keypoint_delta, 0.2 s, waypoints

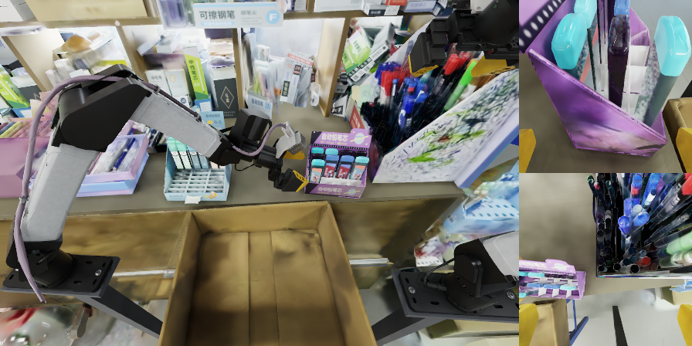R 332 171 415, 3 86 51, 100 0 -7, 94. L 105 442 442, 91 41 -2, -3 0 -100, 94. Camera 499, -2 72 69, 100 2 0

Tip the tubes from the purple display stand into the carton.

L518523499500488491508491491
